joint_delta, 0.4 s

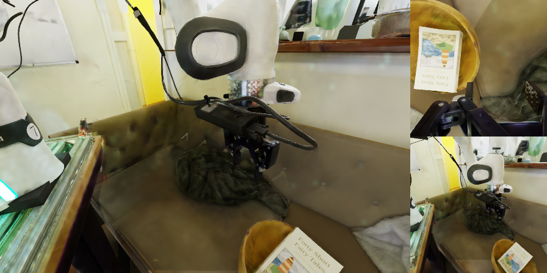R joints -8 23 -6 -137 0 165 -28, 491 -139 339, 5 -6 -100, -27 96 -7, 65. Camera 285 -410 609, 29 83 -48, 94 -34 -2

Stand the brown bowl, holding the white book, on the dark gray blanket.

R446718531651507544461495
